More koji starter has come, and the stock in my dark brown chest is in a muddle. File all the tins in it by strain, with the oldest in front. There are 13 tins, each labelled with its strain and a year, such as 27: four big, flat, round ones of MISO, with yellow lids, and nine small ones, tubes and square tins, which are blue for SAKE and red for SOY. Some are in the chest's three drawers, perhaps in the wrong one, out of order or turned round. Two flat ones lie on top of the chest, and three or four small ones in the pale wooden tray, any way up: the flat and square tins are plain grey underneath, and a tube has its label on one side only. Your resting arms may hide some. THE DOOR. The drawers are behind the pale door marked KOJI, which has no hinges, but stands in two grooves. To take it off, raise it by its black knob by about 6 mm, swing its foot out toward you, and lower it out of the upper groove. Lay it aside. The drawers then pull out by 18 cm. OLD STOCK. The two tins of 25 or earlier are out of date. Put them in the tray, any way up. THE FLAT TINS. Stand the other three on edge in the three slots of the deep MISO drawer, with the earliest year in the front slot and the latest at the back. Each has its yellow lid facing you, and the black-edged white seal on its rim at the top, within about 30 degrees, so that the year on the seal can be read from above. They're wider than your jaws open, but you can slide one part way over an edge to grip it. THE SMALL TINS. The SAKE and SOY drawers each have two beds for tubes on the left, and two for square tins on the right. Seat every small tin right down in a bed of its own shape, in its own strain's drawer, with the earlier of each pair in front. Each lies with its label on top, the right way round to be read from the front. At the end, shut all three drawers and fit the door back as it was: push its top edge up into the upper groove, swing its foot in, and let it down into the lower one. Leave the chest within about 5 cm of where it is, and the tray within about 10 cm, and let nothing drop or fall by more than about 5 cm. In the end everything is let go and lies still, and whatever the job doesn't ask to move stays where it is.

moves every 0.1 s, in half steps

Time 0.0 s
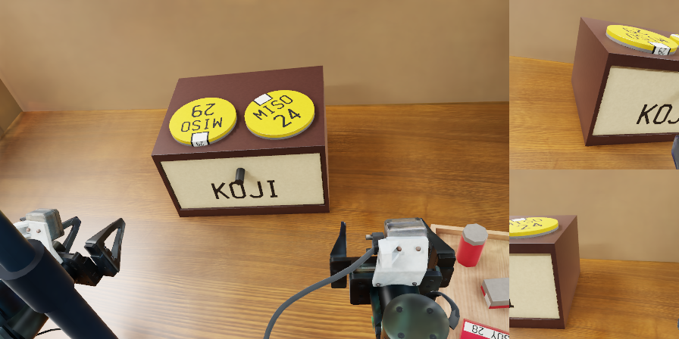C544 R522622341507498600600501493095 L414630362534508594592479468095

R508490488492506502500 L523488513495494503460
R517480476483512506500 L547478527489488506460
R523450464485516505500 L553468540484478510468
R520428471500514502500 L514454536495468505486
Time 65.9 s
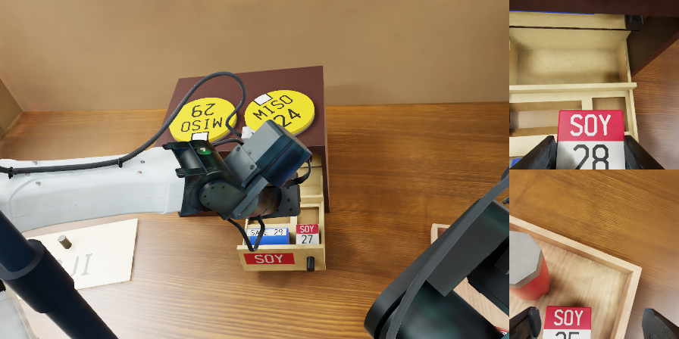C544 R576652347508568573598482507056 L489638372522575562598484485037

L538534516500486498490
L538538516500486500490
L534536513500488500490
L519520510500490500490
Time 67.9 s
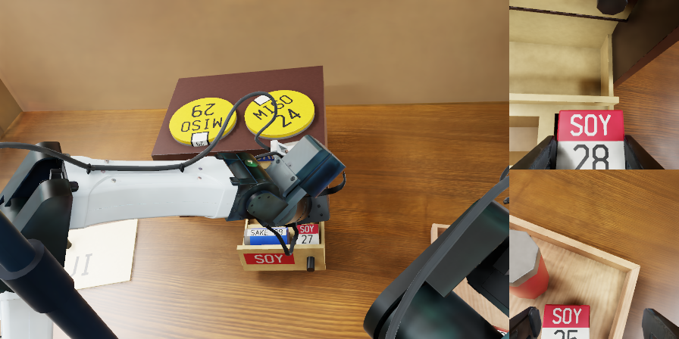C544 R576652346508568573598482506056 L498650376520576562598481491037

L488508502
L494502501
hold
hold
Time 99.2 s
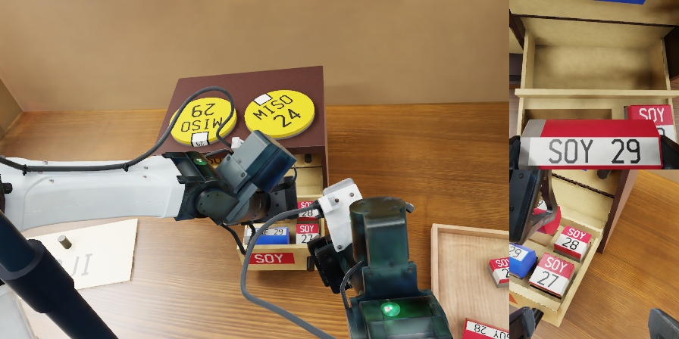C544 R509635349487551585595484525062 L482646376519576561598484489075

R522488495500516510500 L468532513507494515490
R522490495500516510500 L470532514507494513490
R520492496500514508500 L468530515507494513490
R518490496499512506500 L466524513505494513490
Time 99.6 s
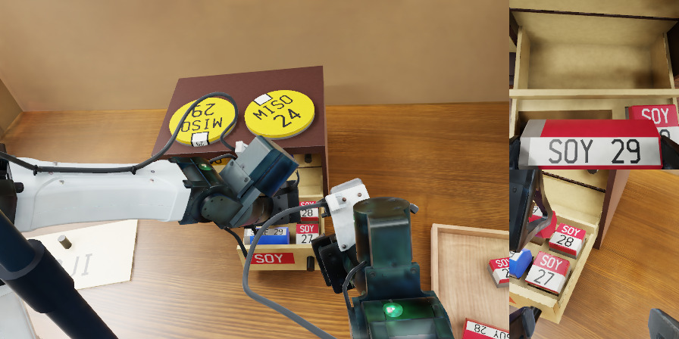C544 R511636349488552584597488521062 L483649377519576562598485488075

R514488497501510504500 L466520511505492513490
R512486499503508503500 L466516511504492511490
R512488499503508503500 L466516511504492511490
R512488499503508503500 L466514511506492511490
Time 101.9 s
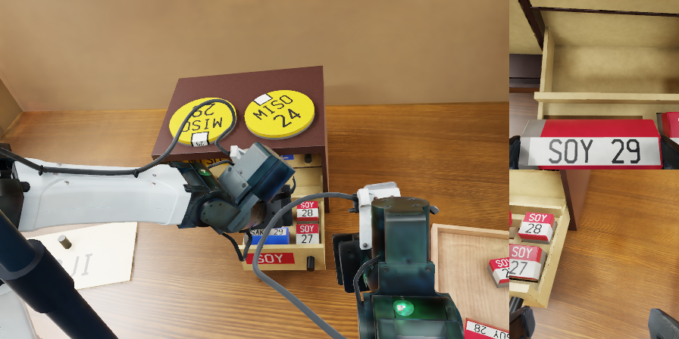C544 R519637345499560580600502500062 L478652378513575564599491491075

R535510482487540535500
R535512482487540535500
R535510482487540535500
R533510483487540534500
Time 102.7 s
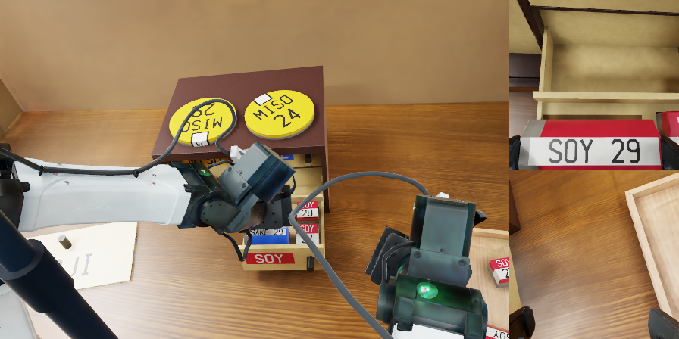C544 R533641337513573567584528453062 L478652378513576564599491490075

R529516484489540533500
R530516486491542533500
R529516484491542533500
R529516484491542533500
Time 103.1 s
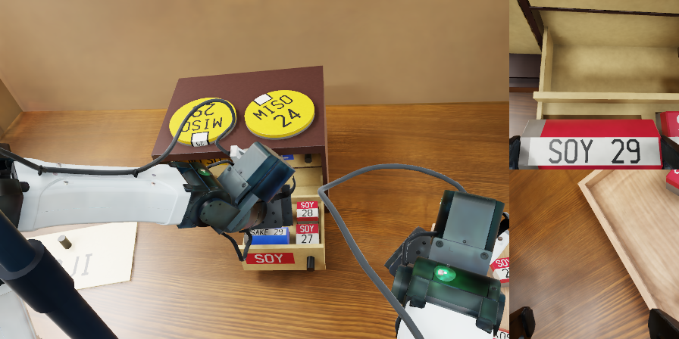C544 R539643334516580558565535433062 L478651378513576564599490490075

R529516484492542530500
R529516484492544530500
R529516484492544530500
R531516483492544528500
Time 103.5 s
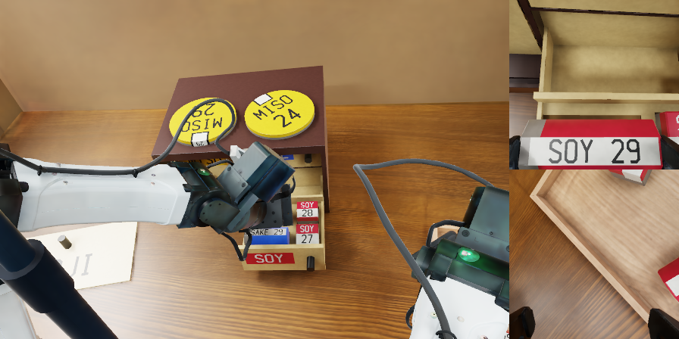C544 R545646330517586548541538417062 L478651378514575564599490490075

R531518483492544528500
R531516483494546528500
R531516483491546526500
R531516481491548526500
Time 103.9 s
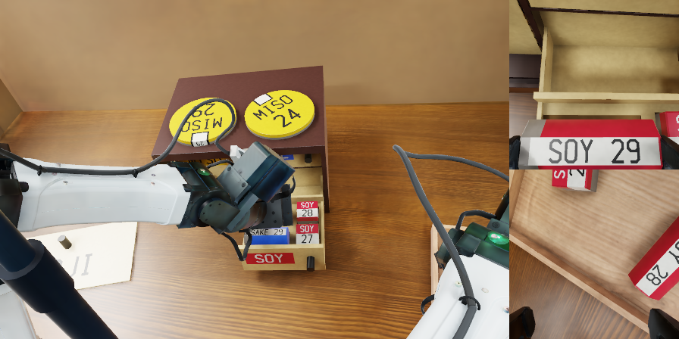C544 R551648327516591538514536408062 L478651378514575564599490490075

R533518481491548524500
R535518480493548524500
R536520478490548522500
R536520476489550523500
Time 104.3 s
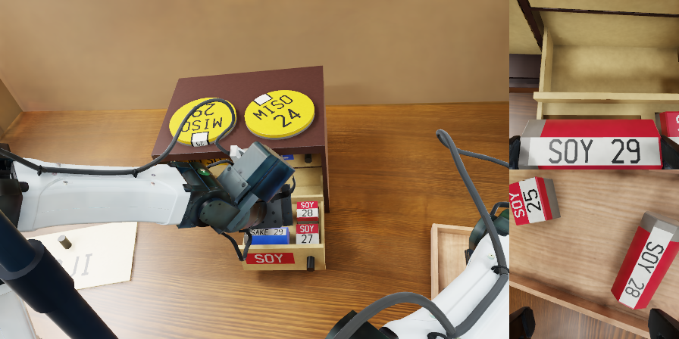C544 R557650324514594530486532406062 L478651378514575564599490490075

R532522479488546521500
R523518483491536514500
R512522487490524512500
R504524489490514512500
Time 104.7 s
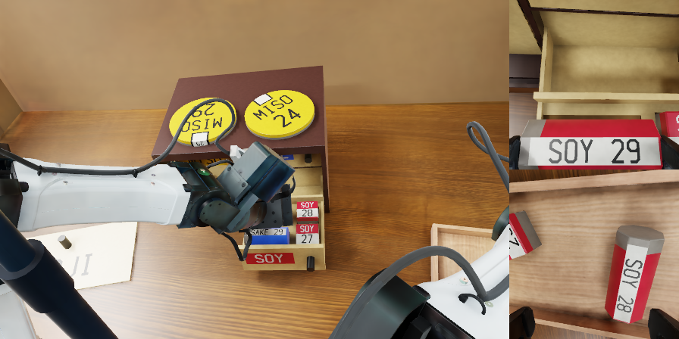C544 R561653322511597524468526409062 L478651378514575564599490490075

R500526490490510512500
R498526490490508510500
R498524492492506510500
R500524490490506510500
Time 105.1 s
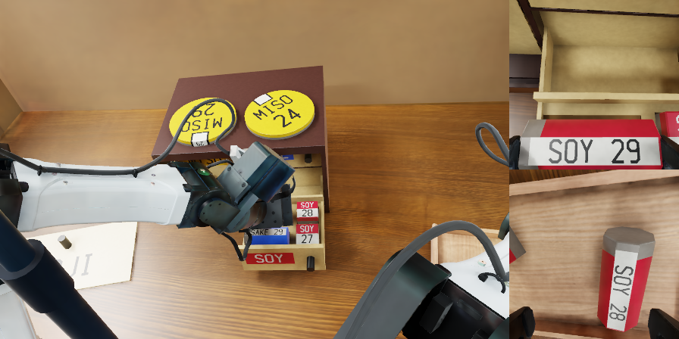C544 R561656321507598520464521409062 L478651378514575564599490490075

R500524490490506510500
R501518494493504508500
R499512494495502505500
R499508496
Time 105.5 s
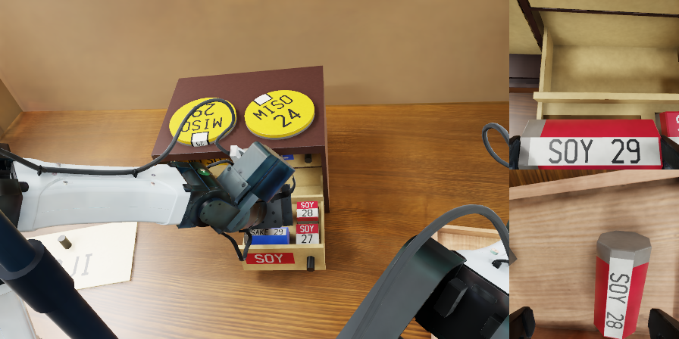C544 R561657321505598518462518409062 L478651378514575564599490490075

R499508496
R497508495
R497508495
R497508497
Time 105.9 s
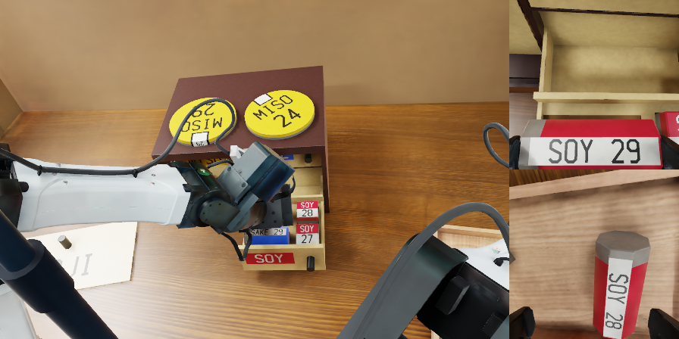C544 R561658320504598517462517409062 L478651378514575564599490490075

R499506496
R500504498
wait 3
L502504502
L505508505
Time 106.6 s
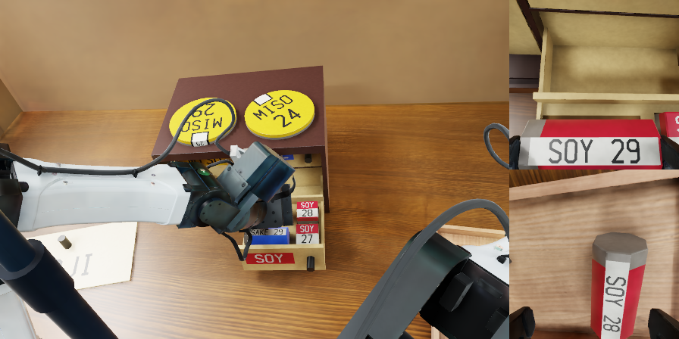C544 R561658320503599516461516409062 L479651378514575564599490490075

L506514507
L506520507
L503522505
L500524502497500505490
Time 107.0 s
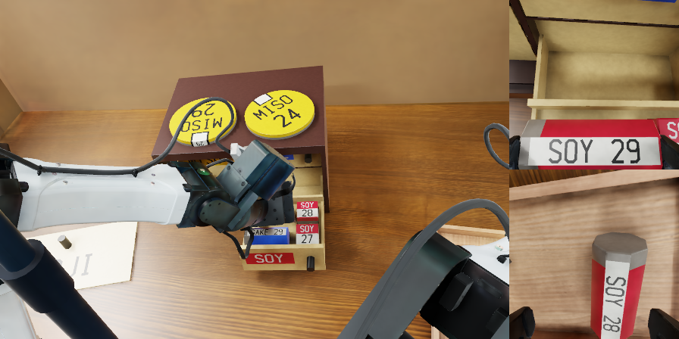C544 R561658320503599516461516409062 L480650379515574565599488490075

L500524502497500507490
L498524502497500507490
L498524502497500507490
L498524502497500507490
L500522502497498505490
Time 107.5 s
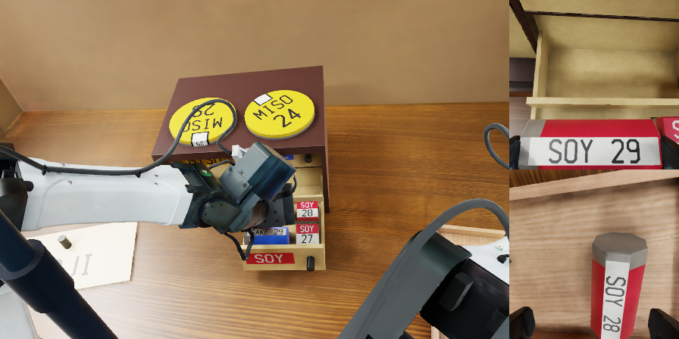C544 R561658320503599516461516409062 L479652379514575565599490490075

L500514502
hold
L503494503
L503494503
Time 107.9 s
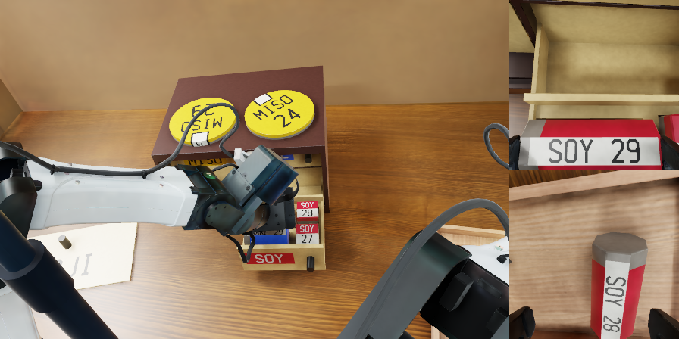C544 R561658320503599516461516409062 L479654379513576564599491490075

L503494503
hold
hold
hold
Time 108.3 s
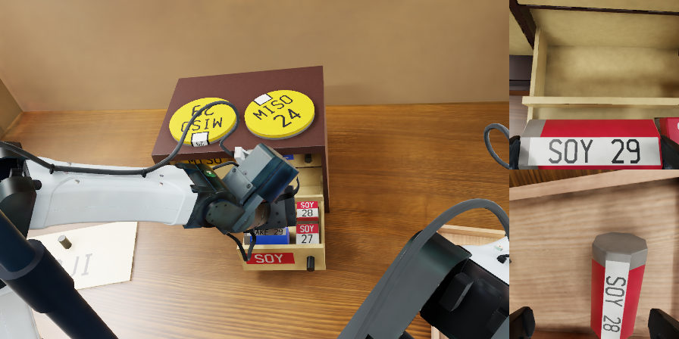C544 R561658320503599516461516409062 L480653379513575564599491490075

hold
L496500501
L492500502498498502490
L492500502
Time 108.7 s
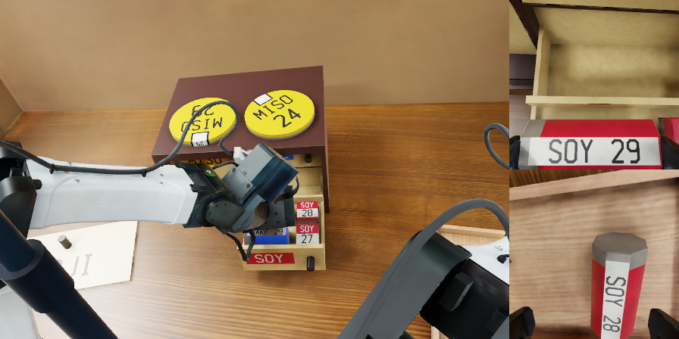C544 R561658320503599516461516409062 L479654379512576564599491491075

L496498501
L498504500
L496510501498500502490
L496516499
L496518499499500504490
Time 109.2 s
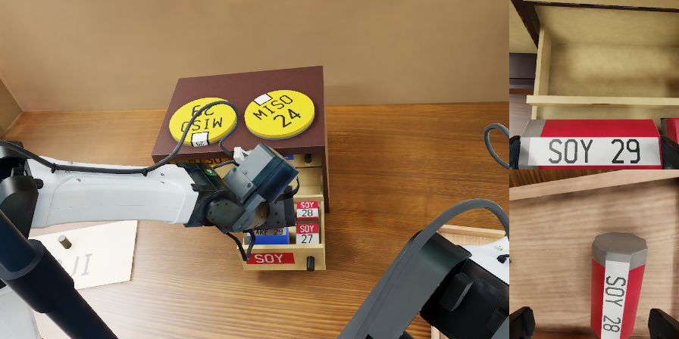C544 R561658320503599516461516409062 L479654379512576564599492491075

L498512498
L500504500500502502490
hold
hold
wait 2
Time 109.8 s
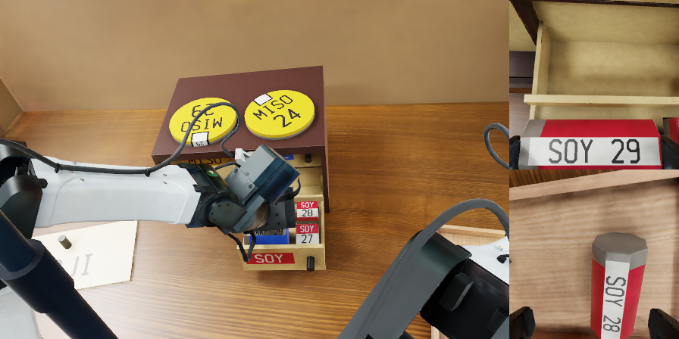C544 R561658320503599516461516409062 L479655379512577563599492491075

L500500498500500500520
L500500498500500500520
L500500498500500500517
hold
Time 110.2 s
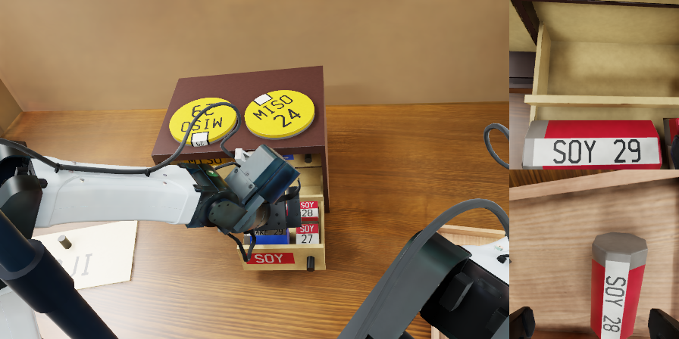C544 R561658320503599516461516409062 L479655379511577563599492491094

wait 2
L502488500503500497500
L502474500505500493500
L499446486503500495500
L495420468500502500500
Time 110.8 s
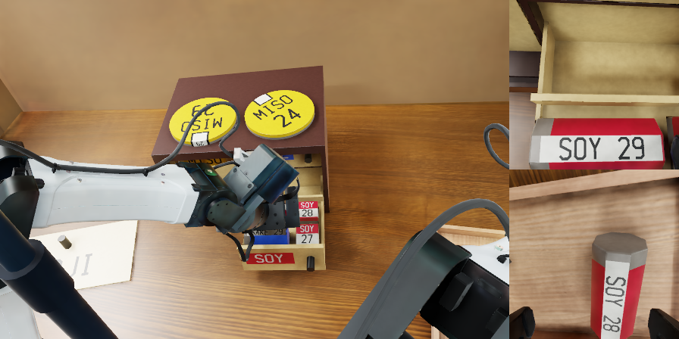C544 R561658320503599516461516409062 L477653378510577563599494492094

L501412455489502496500
L514416450481502488500
L520442461484502483500
L525468456475504481500
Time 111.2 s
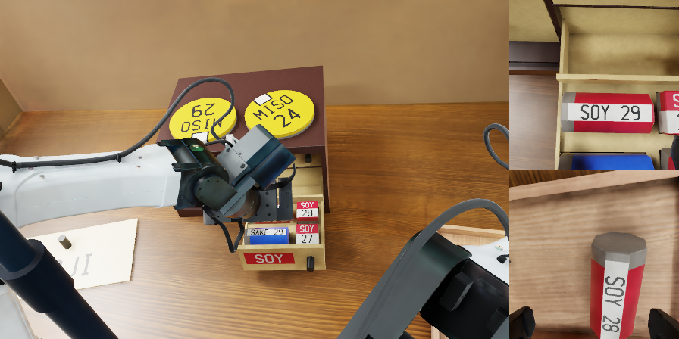C544 R561658320503599516461516409062 L476644373508582556600496492094

L522484448468506484500
L525484452470506484500
L525492466479504486500
L519502475486502491500
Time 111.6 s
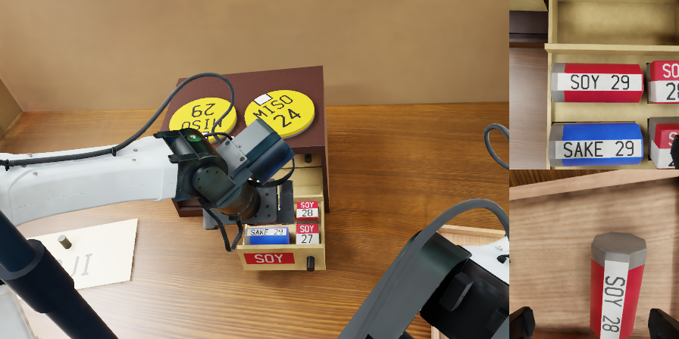C544 R561658320503599516461516409062 L477644369512588546599492491094

L514508481489502496500
L511514483489500498500
L511518485490502500500
L511522485490502502500
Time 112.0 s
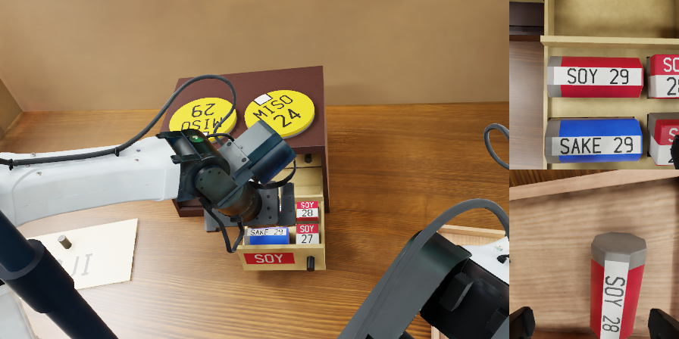C544 R561658320503599516461516409062 L477646368511589544599492491094

L509522486490502502500
L510516488492500500500
L510510488494500499500
L510506488
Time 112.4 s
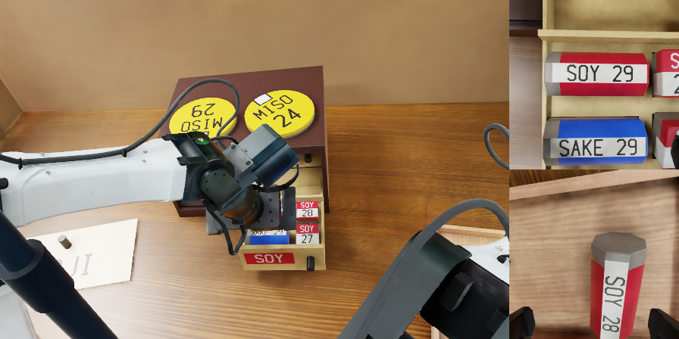C544 R561658320503599516461516409062 L477648368510590543599493492094

L510506488
L510504488
L510504488
L510504490
L509502492
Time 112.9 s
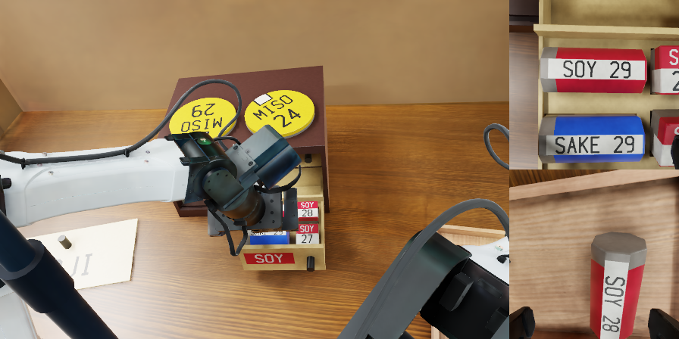C544 R561658320503599516461516409062 L478648367510590542599493492094

L505502493
L503500497
hold
hold
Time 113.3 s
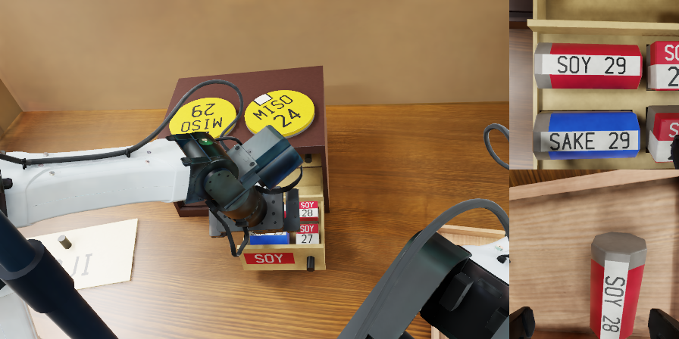C544 R561658320503599516461516409062 L479648366511591541599492492094

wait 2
L500514498498502502494
L499524496497502505494
L499530494495502507500
L499526494497502507500
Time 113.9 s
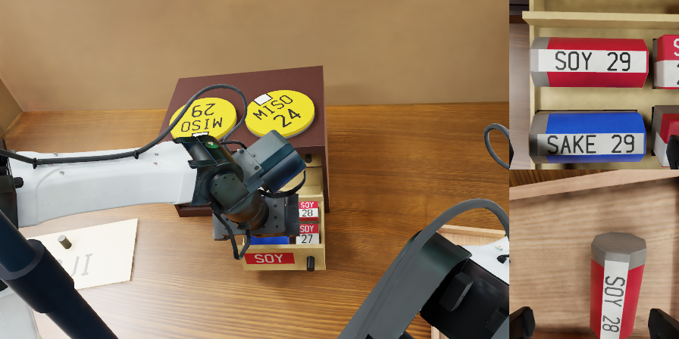C544 R561658320503599516461516409062 L479651366508592539599494491089

L499522494497502505500
L497518497499502504500
L495520497497500505500
L495524497497500507500
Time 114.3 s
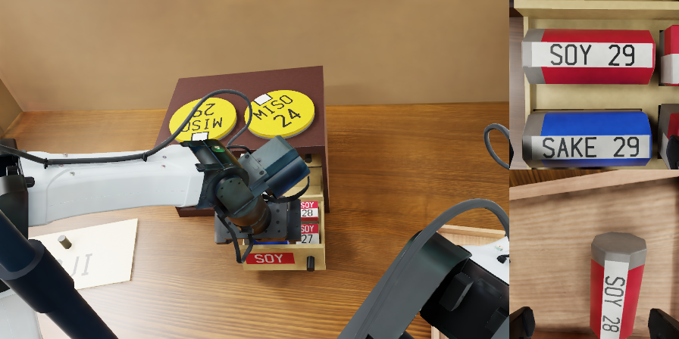C544 R561658320503599516461516409062 L479654365507592538600497491089

L496522499497500507500
L498514498
L498506500
hold
